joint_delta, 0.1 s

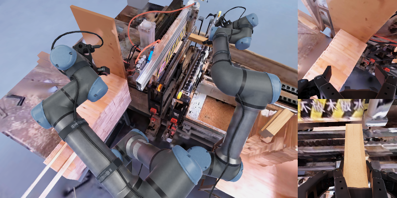R joints -107 -129 -63 -65 131 -70, 772 -397 349, 35 58 -74, 85 -53 -1, 43. L joints -47 -54 -110 -86 71 36, 373 258 527, 46 -3 -89, 4 -100 5, 88. Camera -132 11 1172, 49 0 -87, -4 -100 -2

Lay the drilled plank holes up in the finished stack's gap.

R467560469488501572460 L444507560461522314476
